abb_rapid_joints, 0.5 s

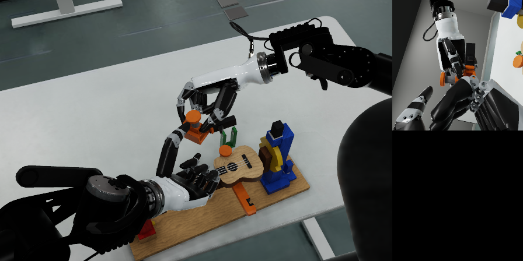R joints 86 -15 -3 46 -39 39 20, 413 64 252, -67 74 -10, 74 65 -16, 31, tips -46 121 179, -51 175 197, -52 124 145, -72 130 134, -91 136 124. L joints -84 53 -2 -124 -111 26 -18, 378 74 254, 93 -38 3, -6 -22 -97, 83, tips 50 91 184, 50 204 191, 55 125 144, 76 130 135, 96 133 126. Camera -14 172 858, 56 -15 -82, -26 -97 0
T_ROB_R: MoveAbsJ [86.1,-15.3,-3.2,46.4,-39.2,38.8,20.4], vmax, fine, tool0;
T_ROB_R: g_MoveTo 30.6;
T_ROB_R: Set_thumb [-46.3,121.4,179.1];
T_ROB_R: Set_index [-51.3,174.7,196.6];
T_ROB_R: Set_middle [-52.4,124.5,144.9];
T_ROB_R: Set_ring [-71.6,130.1,133.8];
T_ROB_R: Set_little [-90.9,136.1,123.7];
T_ROB_L: MoveAbsJ [-83.7,53.0,-1.9,-124.4,-111.0,26.4,-18.3], vmax, fine, tool0;
T_ROB_L: g_MoveTo 82.5;
T_ROB_L: Set_thumb [49.6,91.4,183.8];
T_ROB_L: Set_index [50.1,204.1,190.7];
T_ROB_L: Set_middle [55.1,125.0,144.0];
T_ROB_L: Set_ring [75.9,129.7,135.3];
T_ROB_L: Set_little [96.2,133.3,126.4];

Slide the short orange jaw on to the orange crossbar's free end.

T_ROB_R: g_MoveTo 0.0;
T_ROB_R: Set_thumb [-46.3,121.0,179.2];
T_ROB_R: Set_index [-51.2,175.2,196.6];
T_ROB_L: MoveAbsJ [-87.6,51.2,1.4,-122.2,-112.5,25.6,-17.4], vmax, fine, tool0;
T_ROB_L: g_MoveTo 87.4;
T_ROB_L: Set_thumb [49.7,91.9,183.9];
T_ROB_L: Set_index [50.3,203.5,191.0];
